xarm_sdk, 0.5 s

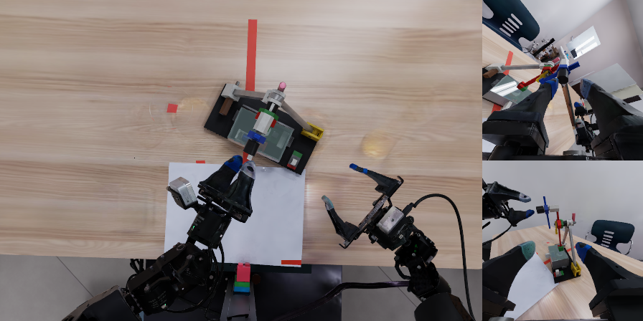R 260 -159 201, 62 77 14, 78 -63 0, 70. L 286 17 257, 90 -42 3, -26 -48 84, 38. Camera 222 20 1209, 7 0 -100, 4 -100 0
right.set_servo_cartesian([259.9, -158.7, 201.0, -1.0, -81.9, -128.0])
right.set_gripper_position(631)
left.set_servo_cartesian([286.2, 16.6, 257.0, 87.6, -33.1, 66.1])
left.set_gripper_position(345)

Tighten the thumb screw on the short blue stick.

right.set_servo_cartesian([259.8, -158.4, 201.1, -1.0, -81.9, -128.0])
right.set_gripper_position(635)
left.set_servo_cartesian([291.3, 17.8, 254.0, 90.7, -29.7, 65.2])
left.set_gripper_position(351)
